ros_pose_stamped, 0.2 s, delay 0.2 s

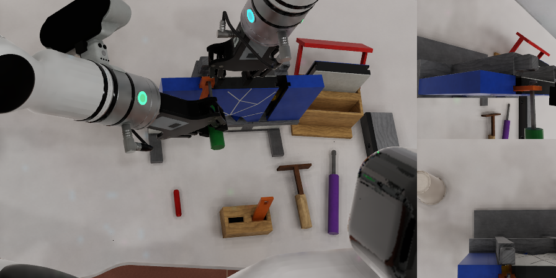R 341 29 255, 10 1 -99, 4 -100 0, 30. L 281 59 232, 17 -69 -70, 3 -71 70, 17. Camera -2 201 860, 38 -20 -90, -8 -98 18
right_pose: {position: {x: 0.3413, y: 0.0293, z: 0.2550}, orientation: {x: -0.998, y: -0.021, z: -0.052, w: 0.003}}
right_gripper: {position: 0.0299}
left_pose: {position: {x: 0.2806, y: 0.0589, z: 0.2320}, orientation: {x: 0.922, y: 0.046, z: 0.071, w: 0.379}}
left_gripper: {position: 0.0166}

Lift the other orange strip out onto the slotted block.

right_pose: {position: {x: 0.3493, y: 0.0567, z: 0.2363}, orientation: {x: -0.998, y: -0.023, z: -0.051, w: 0.003}}
right_gripper: {position: 0.0303}
left_pose: {position: {x: 0.2806, y: 0.0588, z: 0.2322}, orientation: {x: 0.922, y: 0.047, z: 0.070, w: 0.378}}
left_gripper: {position: 0.0000}
